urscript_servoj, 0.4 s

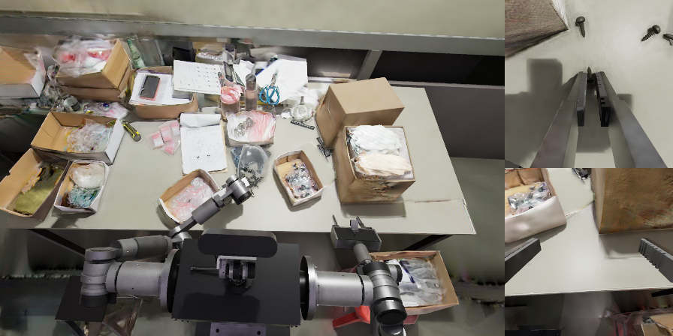R joints 65 -70 -68 -138 28 64 1, 316 -407 141, 79 -1 -62, -1 -100 0, 92. L joints -112 -118 138 -71 12 106 -85, 422 87 15, 14 10 -99, 57 -82 0, 9. Camera -107 -26 1298, 48 1 -88, 5 -100 2
servoj([1.1267, -1.2263, -1.1819, -2.4053, 0.4962, 1.1206, 0.0214]) # right
rq_move(0) # right
servoj([-1.9509, -2.0622, 2.4014, -1.2426, 0.2029, 1.8484, -1.4791]) # left
rq_move(229) # left

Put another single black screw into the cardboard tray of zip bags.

servoj([-1.9660, -2.0385, 2.4317, -1.2940, 0.1624, 1.8845, -1.4968]) # left
rq_move(255) # left
